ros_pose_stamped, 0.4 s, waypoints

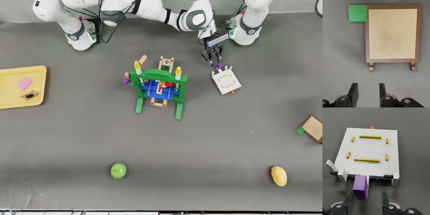R 212 322 48, 64 31 -70, 45 -90 1, 37. L 684 844 103, 3 4 -100, -69 72 1, 29. Camera 827 39 1061, -32 -4 -95, 0 100 -4
right_pose: {position: {x: 0.2124, y: 0.3220, z: 0.0480}, orientation: {x: -0.898, y: -0.212, z: -0.376, w: 0.085}}
right_gripper: {position: 0.0371}
left_pose: {position: {x: 0.6839, y: 0.8439, z: 0.1029}, orientation: {x: -0.374, y: 0.927, z: 0.012, w: 0.019}}
left_gripper: {position: 0.0295}

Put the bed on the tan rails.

right_pose: {position: {x: 0.2094, y: 0.3307, z: 0.0418}, orientation: {x: -0.897, y: -0.220, z: -0.372, w: 0.089}}
right_gripper: {position: 0.0374}
left_pose: {position: {x: 0.6839, y: 0.8438, z: 0.1029}, orientation: {x: -0.374, y: 0.927, z: 0.011, w: 0.019}}
left_gripper: {position: 0.0298}
